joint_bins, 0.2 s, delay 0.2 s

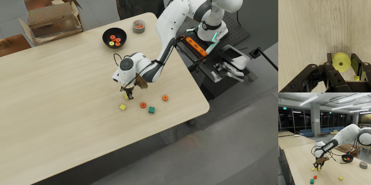R joints 9 53 0 -76 0 131 26, 730 121 32, 0 0 -100, 29 96 0, 35. Camera 1014 682 1303, -25 -38 -89, -85 53 0

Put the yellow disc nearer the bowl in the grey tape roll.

118 105 127 92 129 141 117 1
